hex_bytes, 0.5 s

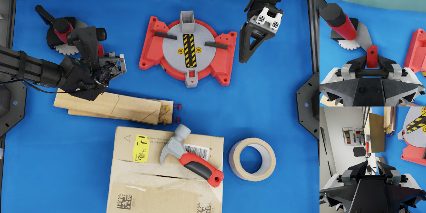R 202 608 260, -38 34 -86, 9 94 33, 30. L -169 768 318, -12 75 65, 98 0 18, 31. Camera 784, 1 97 23, 100 -1 0

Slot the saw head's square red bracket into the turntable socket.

8008008008008008008D67FC80580280B7FA7F1C88
